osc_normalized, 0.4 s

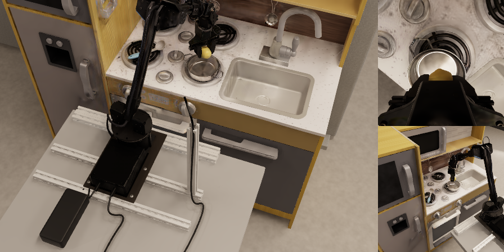R 377 -56 161, 1 2 -100, 72 -69 0, 31. Camera -637 -380 1186, 57 21 -79, 34 -94 0

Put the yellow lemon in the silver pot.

[-0.034, -0.018, -0.061, -0.016, 0.021, 0.070, 1.00]
